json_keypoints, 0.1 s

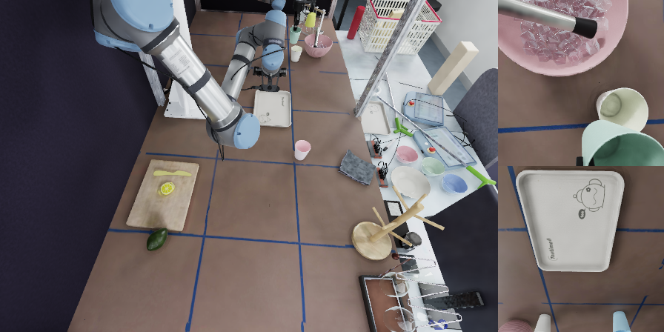R 438 -107 299, 1 69 -72, -100 1 -1, 88. L 621 591 184, -1 -9 -100, -2 -100 9, 6. Camera 380 -1115 1004, -1 56 -83, 100 5 2
{"right": {"points": [436.0, -190.1, 385.9, 491.7, -107.6, 299.7, 383.7, -106.0, 299.2]}, "left": {"points": [621.9, 601.8, 303.7, 620.5, 577.8, 185.5, 621.1, 603.6, 183.1]}}

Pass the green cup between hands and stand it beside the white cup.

{"right": {"points": [436.0, -190.2, 385.8, 491.7, -107.8, 299.7, 383.8, -106.2, 299.1]}, "left": {"points": [606.6, 666.9, 303.2, 606.7, 642.8, 185.2, 607.1, 662.7, 182.8]}}
